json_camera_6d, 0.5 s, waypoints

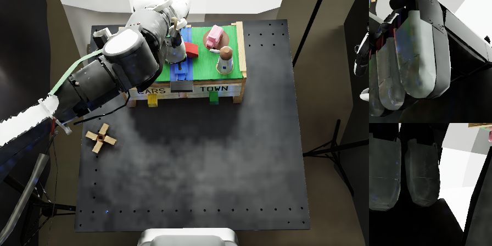R 327 -75 742, -64 37 67, 9 91 -41, 30, tips 39 100 68, 41 45 74, 22 74 4, 36 74 -10, 49 73 -28. L -14 -155 779, 39 32 86, -2 -93 36, 27, tips 25 -97 83, 24 -43 85, 23 -73 23, 39 -70 12, 57 -68 2. Camera 839, -5 -35 -94
{"right": {"position": [0.327, -0.075, 0.742], "rotation": [0.760, 0.201, 0.619, 0.092, 0.908, -0.408], "gripper": 0.030, "thumb": [0.039, 0.100, 0.068], "index": [0.041, 0.045, 0.074], "middle": [0.022, 0.074, 0.004], "ring": [0.036, 0.074, -0.010], "little": [0.049, 0.073, -0.028]}, "left": {"position": [-0.014, -0.155, 0.779], "rotation": [-0.921, 0.158, 0.356, -0.022, -0.934, 0.356], "gripper": 0.027, "thumb": [0.025, -0.097, 0.083], "index": [0.024, -0.043, 0.085], "middle": [0.023, -0.073, 0.023], "ring": [0.039, -0.070, 0.012], "little": [0.057, -0.068, 0.002]}}

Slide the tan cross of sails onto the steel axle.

{"right": {"position": [0.327, -0.075, 0.742], "rotation": [0.760, 0.201, 0.618, 0.092, 0.908, -0.409], "gripper": 0.037, "thumb": [0.039, 0.100, 0.068], "index": [0.041, 0.045, 0.073], "middle": [0.022, 0.074, 0.004], "ring": [0.036, 0.074, -0.011], "little": [0.049, 0.073, -0.028]}, "left": {"position": [-0.062, -0.147, 0.739], "rotation": [-0.819, 0.146, 0.556, 0.057, -0.941, 0.332], "gripper": 0.076, "thumb": [0.024, -0.109, 0.085], "index": [0.022, -0.032, 0.088], "middle": [0.023, -0.073, 0.023], "ring": [0.039, -0.070, 0.012], "little": [0.057, -0.068, 0.002]}}
